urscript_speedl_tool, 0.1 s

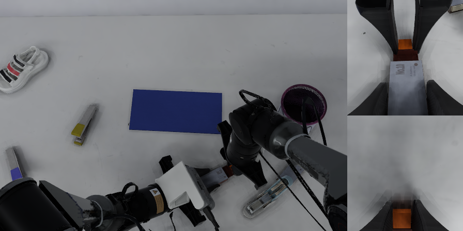R 127 854 302, -1 100 0, 48 0 -88, 14. L 68 855 270, 78 47 42, 48 0 -88, 30. Camera 868, 0 90 44, 100 0 0

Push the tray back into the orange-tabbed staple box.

speedl(in_tool([-0.038, -0.002, 0.000, 0.00, 0.00, 0.00]), a=5) # right
rq_move(215) # right
speedl(in_tool([0.000, 0.000, 0.000, 0.00, 0.00, 0.00]), a=5) # left
rq_move(186) # left
